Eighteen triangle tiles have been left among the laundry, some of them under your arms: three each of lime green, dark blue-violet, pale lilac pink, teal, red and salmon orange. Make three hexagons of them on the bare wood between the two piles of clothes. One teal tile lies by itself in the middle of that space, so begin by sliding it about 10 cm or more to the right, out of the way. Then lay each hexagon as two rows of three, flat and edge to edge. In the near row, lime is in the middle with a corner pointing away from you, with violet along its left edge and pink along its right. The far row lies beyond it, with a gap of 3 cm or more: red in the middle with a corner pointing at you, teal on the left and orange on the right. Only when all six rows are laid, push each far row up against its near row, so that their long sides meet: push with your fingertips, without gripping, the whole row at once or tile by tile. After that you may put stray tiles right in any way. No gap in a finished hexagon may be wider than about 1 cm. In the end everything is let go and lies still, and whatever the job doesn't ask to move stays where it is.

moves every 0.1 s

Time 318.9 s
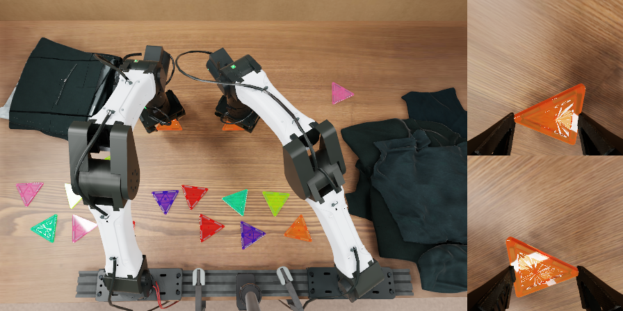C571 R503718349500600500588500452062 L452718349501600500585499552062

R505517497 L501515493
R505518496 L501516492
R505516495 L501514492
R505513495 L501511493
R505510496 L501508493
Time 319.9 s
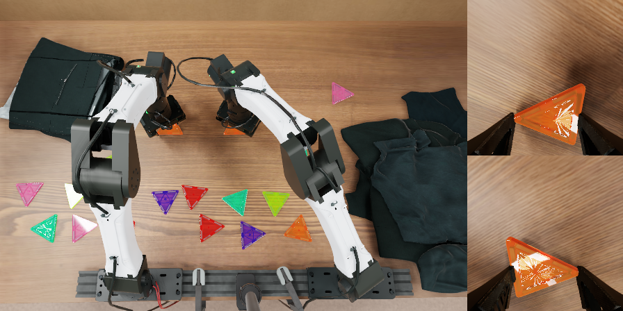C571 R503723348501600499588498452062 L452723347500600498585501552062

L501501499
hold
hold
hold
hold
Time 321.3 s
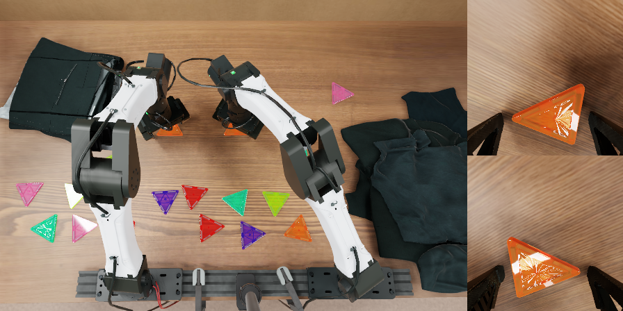C571 R504723348501600499588498453085 L452723347500600498585501552085

R496462506504500502500 L500468507504500500500
R506450502503494502500 L492456500503506500500
R515442500503487502500 L483447495503512500500
R528451497503484502500 L473453492506516499500
R533462498505483504500 L464464493508517499500
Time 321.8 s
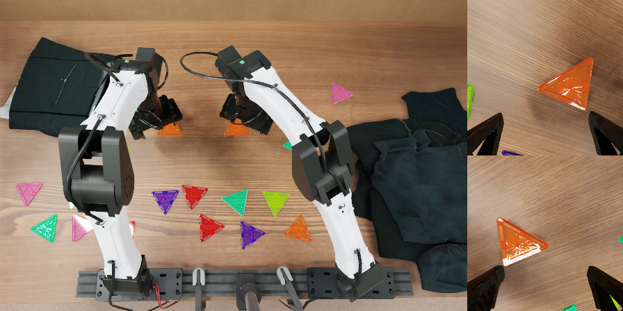C571 R511711345503600496592495461085 L447713342500600495589502546085

R538476493504482503500 L461478485506518499500
R525486495503486502500 L474488487503515500500
R525492493502485502500 L475492486503515500500
R527495492503484502500 L472492484504516500500
R536495489502483502500 L464491480504517499500
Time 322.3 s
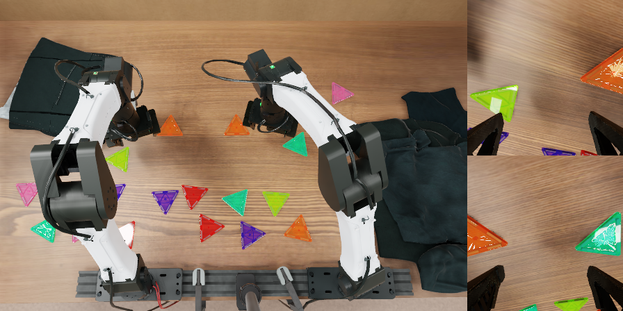C571 R525711340503600496597496476085 L434712334500600495595501532085

R525490495503487502500 L473489488504514500500
R523491497503486502500 L476492489504515500500
R520494497504485502500 L478495489504515500500
R523496494503485502500 L477496486503515499500
R521494496503487502500 L478494489504513500500
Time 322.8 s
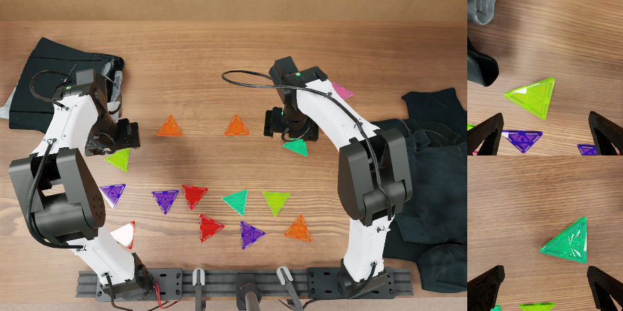C571 R536713337502600496599497490085 L424713328501600495598500520085

R512492499503490502500 L486492495504511500500
R506494501504490502500 L491495497504511500500
R504497502504490502500 L492498499504510500500
R504499501503491502500 L492499497503510500500
R505498502503492502500 L493499498503509500500
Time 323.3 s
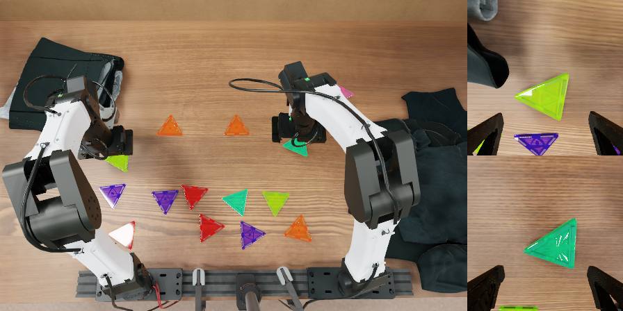C571 R540715336502600496600498499085 L421715326501600496599500511085

R504497503503493502500 L494499499503508500500
R503496503503493502500 L494499499503508500500
R502496503503493502500 L493499499503507500500
R502496502503493502500 L494499499503506500500
R500494503503495502500 L495497500503505500500
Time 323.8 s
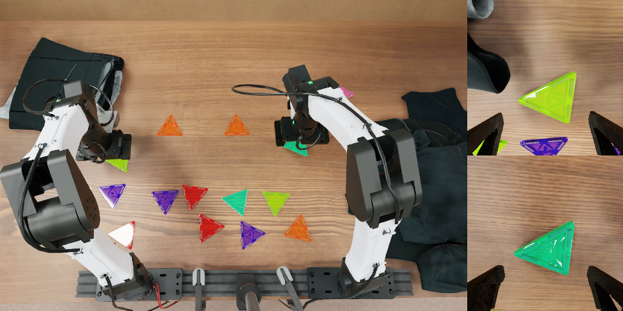C571 R542718335502600495600498506085 L419717324501600496600499504085

R499492504504497502500 L497495501503504500500
R498490505504498502500 L497494502503503500500
R498490504504498502500 L497494502503502500500
R498490504503499502500 L497494502503502500500
R498489505504499502500 L498494501
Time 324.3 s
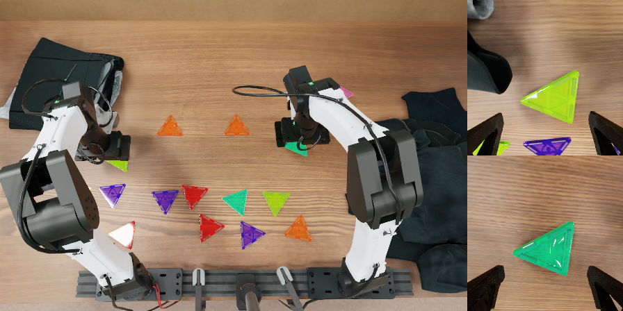C571 R542718335502600496600498508085 L418717324500600497600500501085

R498491504503499502500 L500494501
R498494503 L500496501
R498498502
R498500501
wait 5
R497506502 L502506501500499499500
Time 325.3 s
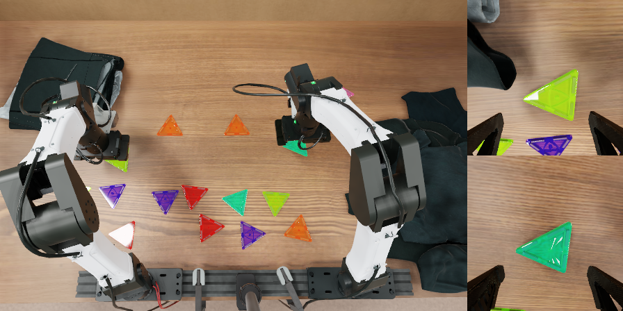C571 R542716336501600499600499509085 L418716325500600499600500500085

R496510502500499500500 L504511502500498499500
R496514500 L505513501499497499500
R496517496 L506514499498497499500
R496519493496498499500 L507515499497497499500
R497522491495498499500 L506516498497497498500
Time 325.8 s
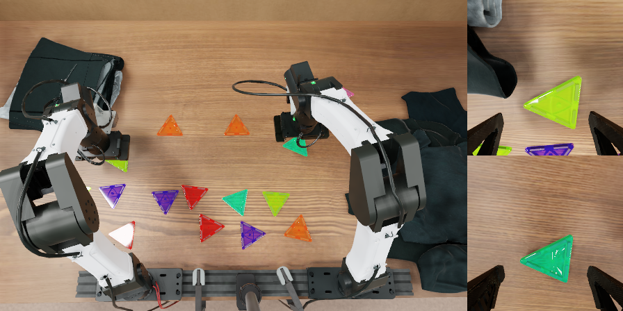C571 R541716339499600504600500509085 L417718325499600501600501502085

R499525489494498498500 L505518498497497498500
R499527487493499498500 L506520497496498498500
R499525487493499498500 L506519496495499498500
R500521488494499498500 L506515496496499498500
R500518489494499498500 L505513497496499498500
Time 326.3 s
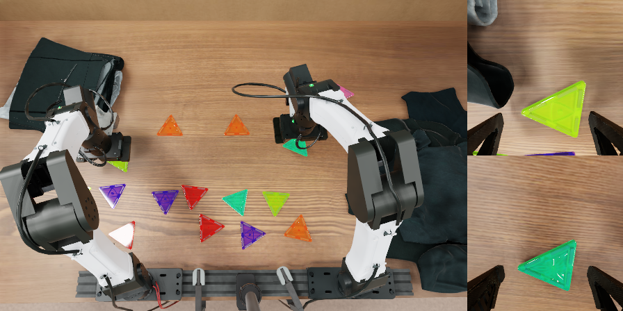C571 R541719339499600504600500509085 L417720326499600502600501503085

R499517489494499498500 L505511497496499498500
R499517489495499498500 L505511498496499498500
R499517489495499498500 L506511498497499498500
R500514490495499499500 L506511498497499498500
R499508494497499499500 L505508498497499499500
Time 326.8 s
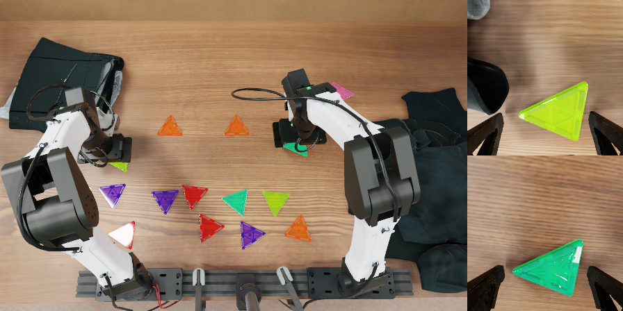C571 R541722337500600500600500509085 L418722325500600500600500504085

R499503497 L504505499
R499500498 L503502500
hold
hold
hold
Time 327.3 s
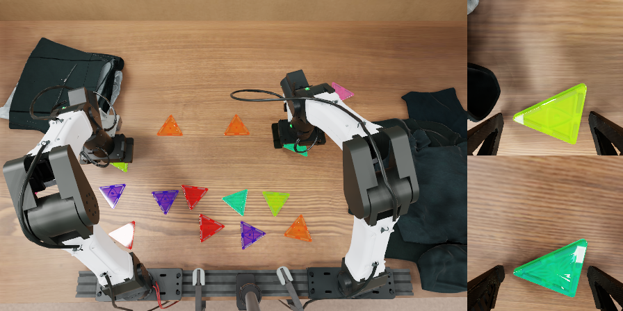C571 R541723337501600499599500510085 L419723325500600498600500504085

hold
hold
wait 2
R500500500500500500471 L499500501500500500471
R500500500500500500471 L500500501500500500471
R500500500500500500487 L500500501501500500486
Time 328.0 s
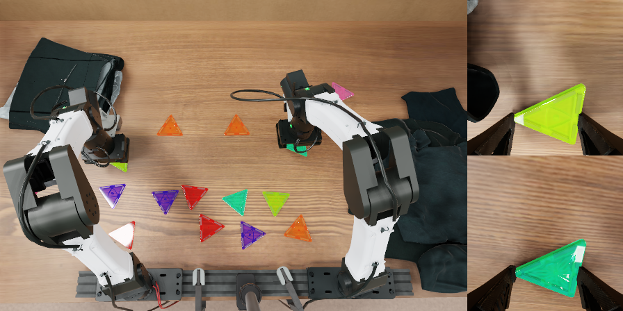C571 R541723337501600499599500510062 L419723325500600498600500504062

R500500500500500500495 L500500501501500500495
R500500500500500500495 L500500500500500500495
R500500500500500500495 L500500500500500500495
R500500500500500500505 L500500500500500500505
hold
R499488504502500501500 L499486504502500500500
R498476508503500501500 L498472507503500501500
R493468509502494501500 L506460504503493501500
R487461516504487501500 L513451504504486501500
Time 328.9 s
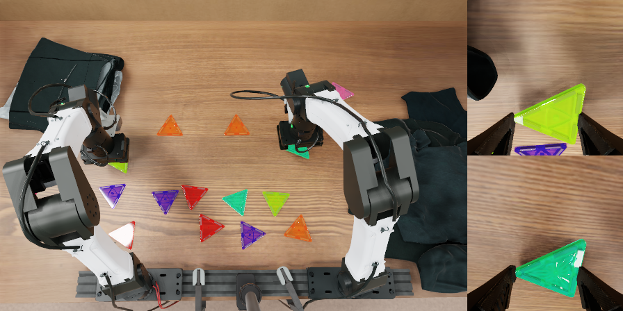C571 R541720334502600494599499513062 L421719322502600493600499507062

R476465527506483502500 L525457503505481502500
R469473532506481502500 L532467505507478503500
R472484529505484502500 L528478503506480502500
R476494523503486501500 L526488497504480501500
R480497520502487501500 L523495492502481501500
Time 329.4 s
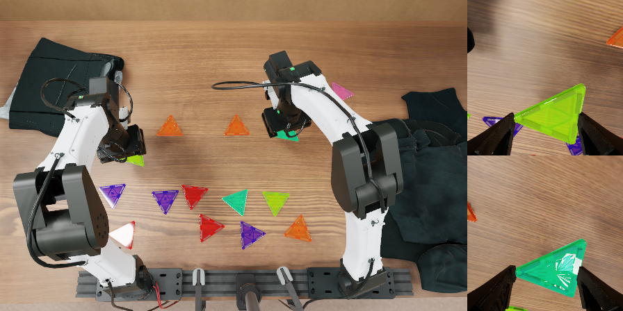C571 R532714343501600497594500533062 L433711323501600497596500527062

R480495522503488501500 L522497492502482501500
R483494519503490501500 L517495495503485501500
R487496515503491501500 L510497498504486501500
R491498512503492501500 L506499499503488501500
R493499511502492501500 L504500498503489501500
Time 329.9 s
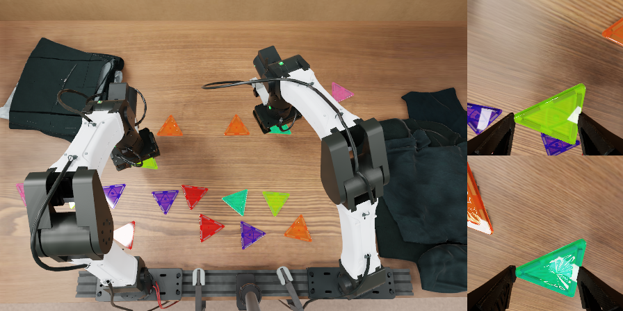C571 R527715346501600498590500544062 L440714321500600496591501542062

R493499511503493501500 L503501499503491501500
R492499511503493501500 L503501498502492501500
R492499511503494501500 L503501498502492501500
R492499511503494501500 L503502499502493501500
R494497511503496501500 L502501498502494501500
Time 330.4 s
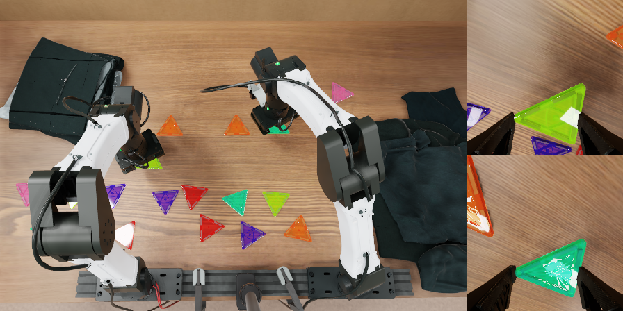C571 R526717346502600497586500551062 L441716321500600497587501550062

R495495511503497501500 L500499499501496501500
R495494511503498502500 L499498499
R495494510504499502500 L498497499
R496495509503500501500 L498497499
R497495507 L498497499
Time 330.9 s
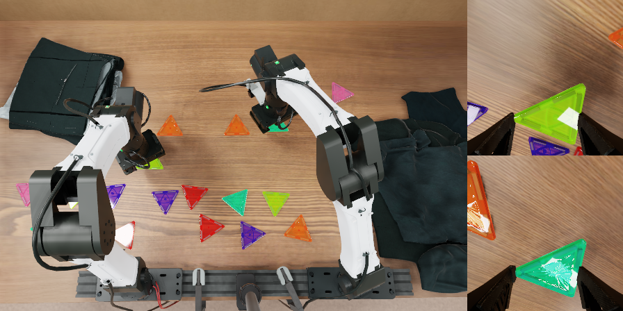C571 R525716348501600499585500553062 L442716321500600497585501552062

R497497505 L498497499
R499500502 L499497499
L499497500
L499497500
L499497501
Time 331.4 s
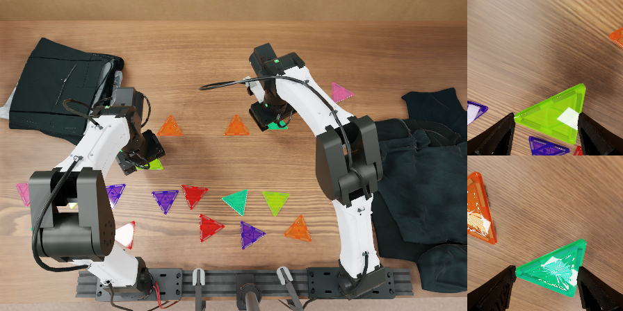C571 R525716349501600499585500553062 L442716320500600498585501552062

L499498500
hold
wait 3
R501505500 L500505501
R502510500 L500510502
R503513499 L500513502
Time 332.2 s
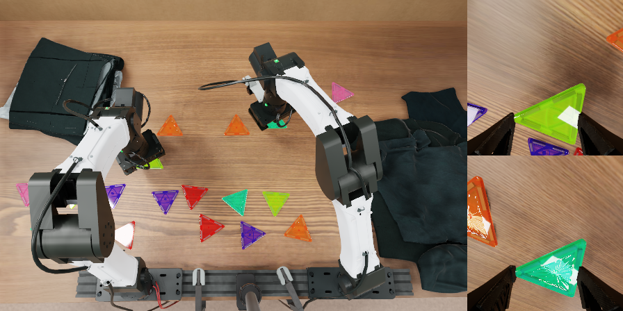C571 R524716350500600501585500553062 L442717321500600500585500552062

R504516497 L500514501499499500500
R506516494 L499514500
R506517492497501499500 L500515499
R506517493497501499500 L500517498497500500500
R505518492497501499500 L500519496496500500500
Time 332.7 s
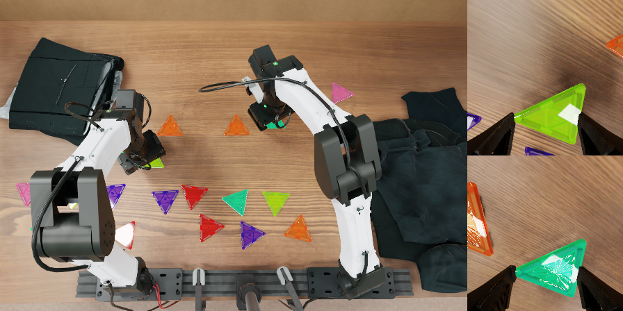C571 R524719351499600502585499553062 L442719322500600502585499553062

R505516492497500499500 L500517496496500500500
R506514492497500499500 L499514497496500500500
R506511492497501499500 L499511498497500500500
R505510492497501499500 L500510498
R505509492497500499500 L500510498
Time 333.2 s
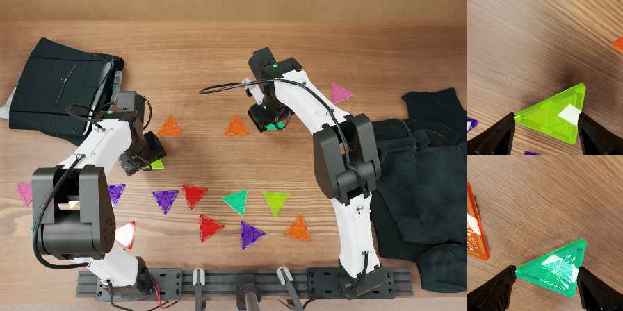C571 R524721351500600502585499553062 L442720322500600501585499553062

R505509493497500499500 L500510497497500500500
R504507494 L500508498
R502504497 L500505499
R501502499 L499502500
hold
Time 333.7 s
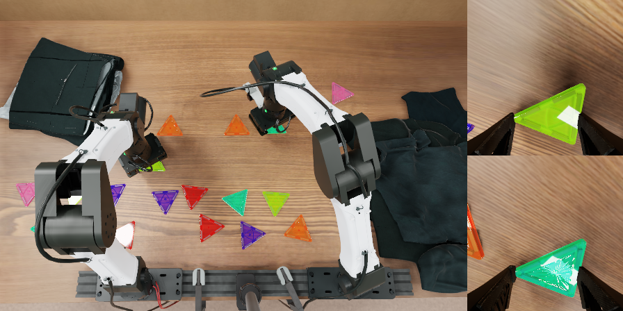C571 R525722349501600499585500553062 L442723321500600499585501553062

hold
hold
R501500500500500500524 L500500500500500500524
R501500500500500500524 L500500500500500500524
R501500500500500500513 L500500500500500500513
hold
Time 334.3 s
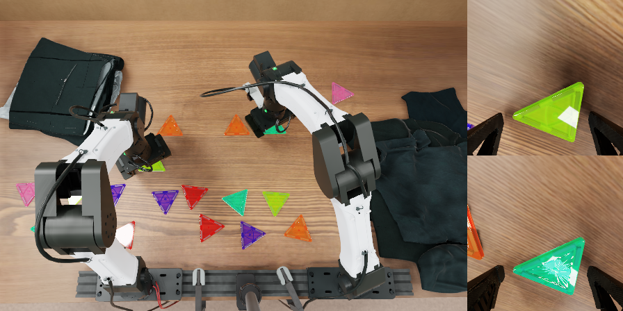C571 R525723349501600499585500553085 L442723321500600499585500553085

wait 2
R499494504502500501500 L500497504501500500500
R497489508504500502500 L500494507503500500500
R497479507504500502500 L500486507
R498470506503500501500 L500477506
R493459497502494501500 L491466503502493500500
R486450492502489501500 L481456501503485500500
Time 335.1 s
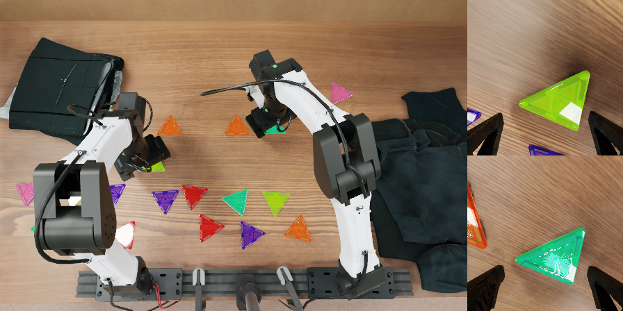C571 R526720347503600495584501554085 L441720318500600493584503554085

R476455486504485502500 L469461502506481500500
R466459486507484504500 L460472503508481501500
R463465482507484504500 L459481500506483501500
R466474477505486503500 L459488496504484501500
R470481474504487502500 L458491495504485501500
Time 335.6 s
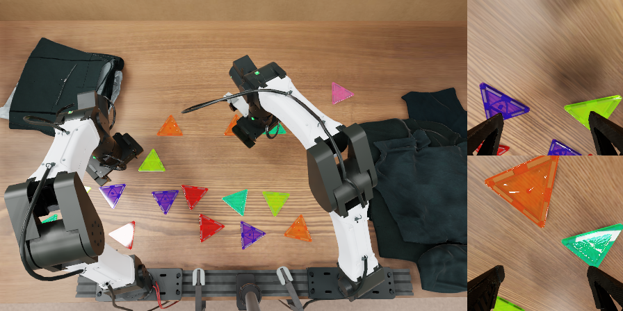C571 R515714338503600496573501569085 L425714316502600496568502573085

R470484474504487502500 L458494494504485501500
R469483475504487502500 L458494493504486501500
R468482475504487503500 L458493493503486501500
R469482477505487503500 L459493493503488501500
R469485476505487503500 L457493494503488501500
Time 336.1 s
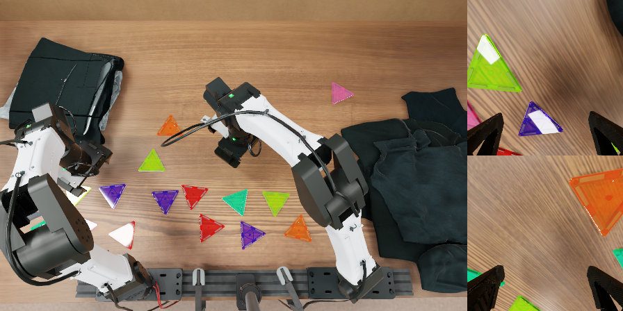C571 R504715327504600496560501580085 L409714310502600497549502587085

R469487475504487503500 L455493496503488501500
R470488476504487503500 L456493496502488501500
R470487476504487503500 L456493496502488502500
R469486475504487503500 L455493495502487502500
R470486475503487503500 L456492493502487501500
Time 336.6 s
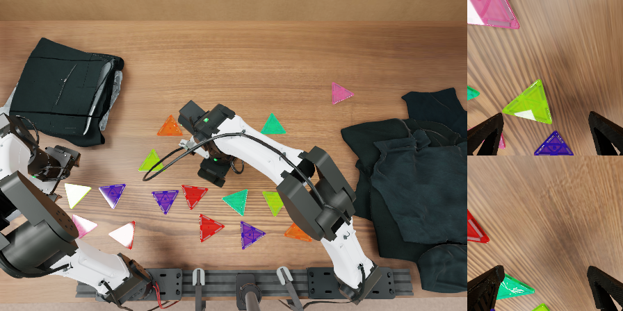C571 R492716316504600496546501589085 L391714307502600499531501595085

R469485475503487503500 L455493492502487501500
R469485475503487503500 L455493493502487501500
R468485476503487503500 L456493493501487501500
R468485479503488504500 L459493494501487501500
R470486484503489504500 L464493495502487502500
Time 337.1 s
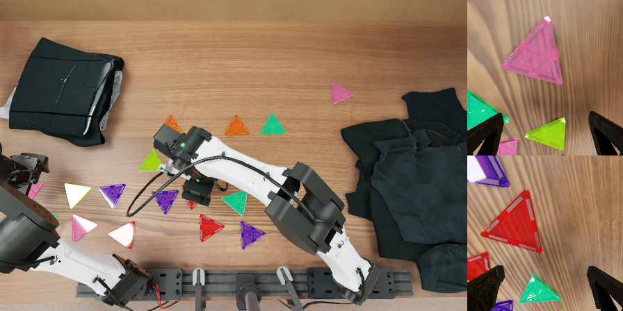C571 R482715305503600498530501595085 L375714302502600499514501599085

R475488487502490503500 L469493496502488502500
R479491489502491502500 L474493497501490501500
R483492491501493501500 L478493498501491501500
R486494492501493501500 L482496499501491501500
R487496495502493502500 L485498499501491502500
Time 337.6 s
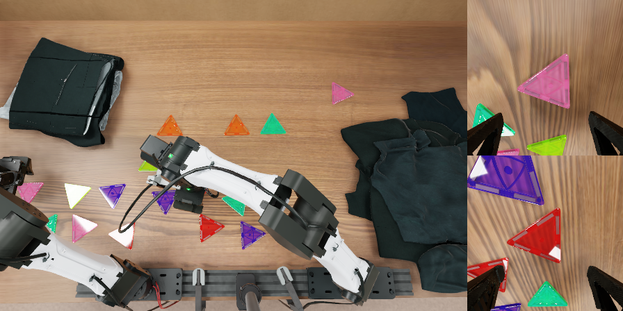C571 R477715301503600499522501598085 L368714301502600499504501600085

R488497495502492502500 L486499499501491501500
R488498495501492501500 L486500499501491501500
R488500495501492501500 L485499500501490502500
R487501496502492502500 L486499500501490502500
R487497498502494503500 L487497501502492502500
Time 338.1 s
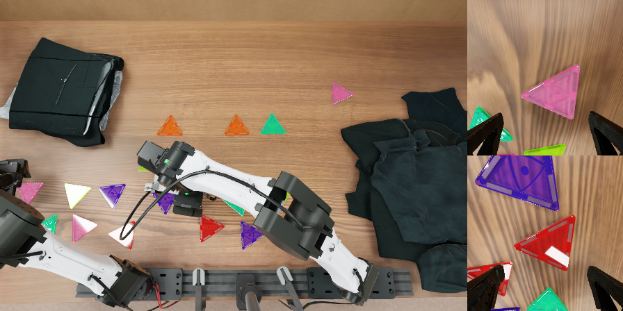C571 R476717299503600498514501599085 L366717299504600498494502600085

R489494499502495502500 L488496501502494502500
R492494499501497502500 L489494502502496503500
R492494499502498502500 L490494503502497503500
R492493499502498502500 L491494503502498502500
R492493499502498502500 L492494503502498502500
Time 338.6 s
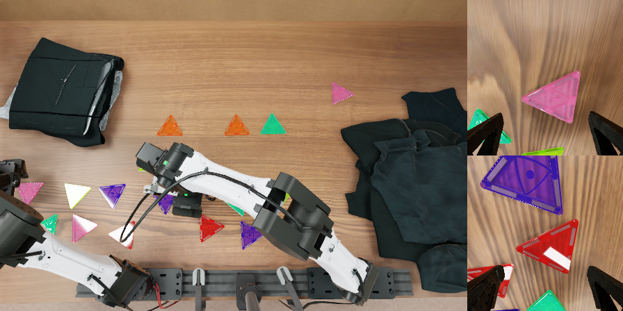C571 R475717298503600498512501599085 L364717299502600499491501600085

R493493500 L493495502
R495494502 L497497501
R497496502 L498499501
R498497502
R499498501
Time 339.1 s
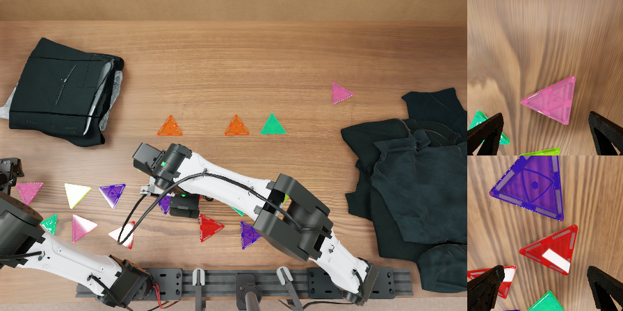C571 R473716298501600499510501599085 L363716300501600500489500599085

R499498501
hold
hold
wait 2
R501506500500501500500 L502505501499502500500
R502511500500502500500 L503510501
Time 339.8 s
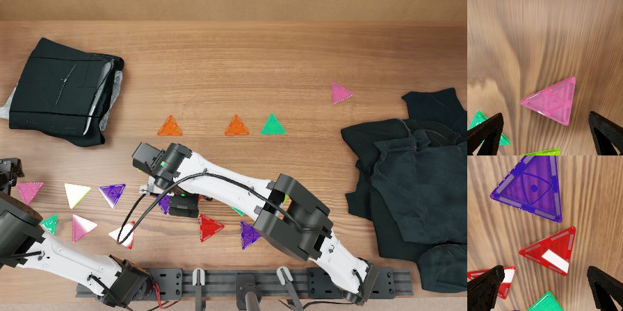C571 R473716299501600500510500599085 L363716300501600500489500599085

R503514499499503499500 L504513502500503500500
R507517497498503497500 L508515501499504499500
R509520496498504496500 L512516499498505497500
R510522495498504496500 L513517498498504497500
R511525495497503496500 L511516498498504497500
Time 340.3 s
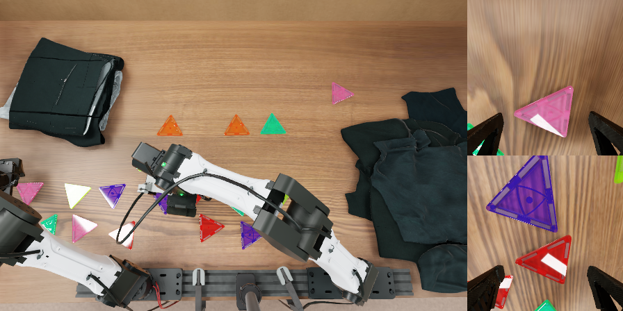C571 R471717300497600502511499599085 L361719301499600501490498599085

R511525495497503495500 L511516497498504497500
R511522495497502495500 L511514497498504497500
R511519495497502495500 L511512497498504497500
R510516495498502496500 L511509498498503498500
R510515495498502496500 L510508498498503498500
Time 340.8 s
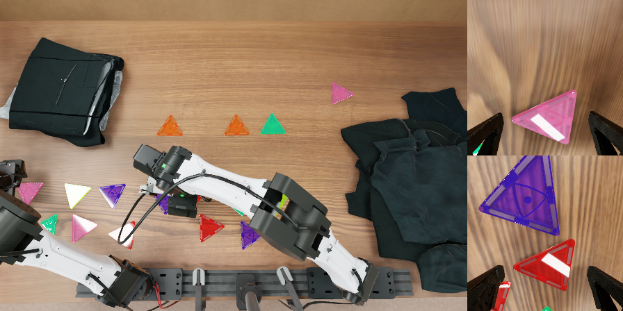C571 R471720300498600501512499599085 L361721301499600501490499599085

R510515495498502496500 L510507497498503498500
R510514495498502496500 L510507497498503498500
R508512496498502497500 L508505499499503498500
R505507498 L505502501
R502503499 L503501501
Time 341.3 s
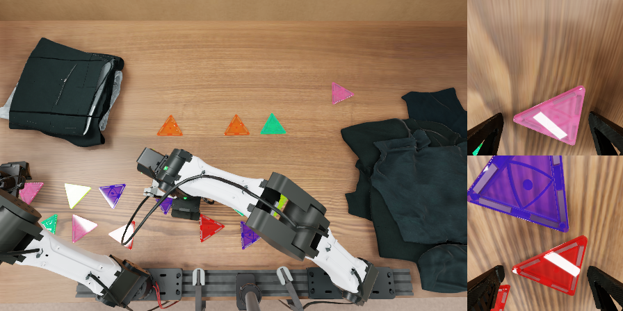C571 R473723298501600499513500599085 L363723300501600500492500600085

L502501501
hold
hold
R500500500500500500471 L501500500500500500471
R501500500500500500471 L501500500500500500471
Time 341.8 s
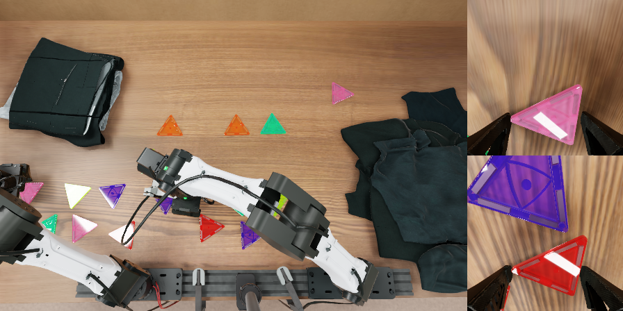C571 R473723298501600500513500599066 L363723301501600501493499600066

R500500500500500500486 L501500498499500500487
R500500500500500500495 L501500498499500500495
R500500500500500500495 L501500498499500500495
R500500500500500500495 L500500498499500500495
R500500500500500500505 L500500498499500500505
hold
R497496502500500501500 L497485501500500502500
R494491503501500503500 L494471502501500503500
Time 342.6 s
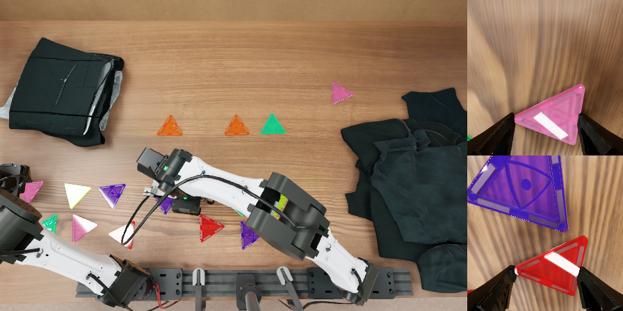C571 R473723298501600500514500599062 L365723300503600499493501600062

R493490504502500503500 L492468504502500504500
R493479503502500503500 L499456509503500505500
R494468503502500503500 L509446511504500505500
R500460508501499503500 L520451517505500506500
R504455513502499504500 L523463522506499508500
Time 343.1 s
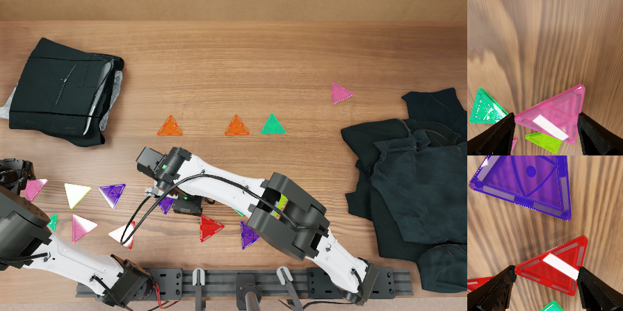C571 R476721297505600497514502599062 L372712301505600497497503600062

R507453515502498504500 L532478518504497505500
R514456526503497506500 L536488514503496503500
R518461534504496508500 L535491514503495503500
R525467536504495507500 L534489515504495504500
R521475524503495505500 L521488513504495504500
